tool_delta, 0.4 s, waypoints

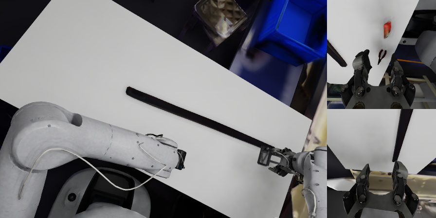R 640 799 -60, 4 100 -1, 36 0 93, 65. L 135 865 -32, 0 100 0, -30 0 -96, 55. Camera 950, 22 96 17, 98 -22 0

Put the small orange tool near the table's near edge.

R500500500500500500501 L366442455501500499501
